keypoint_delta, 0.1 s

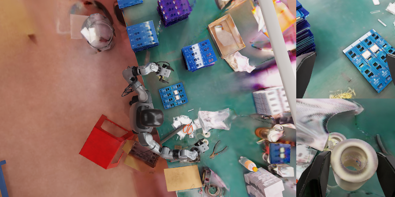R 330 1895 -297, 65 61 45, 57 1 -82, 48. L 77 1781 164, 74 59 -32, -39 -1 -92, 82. Camera 2019, -4 100 1, 100 4 0

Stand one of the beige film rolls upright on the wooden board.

R501495498527497465476497538 L500500500
